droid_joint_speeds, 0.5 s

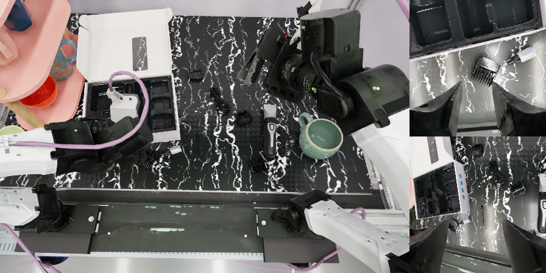R joints 24 56 67 -47 1 36, 248 -174 292, 74 32 -59, 1 -89 -46, 71. L joints -63 70 41 -37 -34 -53, 173 118 96, 65 -6 -76, -7 -100 2, 37. Camera -103 -67 724, 45 0 -90, 2 -100 1

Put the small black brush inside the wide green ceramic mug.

[0.00, 0.00, 0.00, 0.00, 0.00, 0.00, 0.18, 0.11, 0.04, -0.30, 0.62, 0.36, 0.73, 0.12]
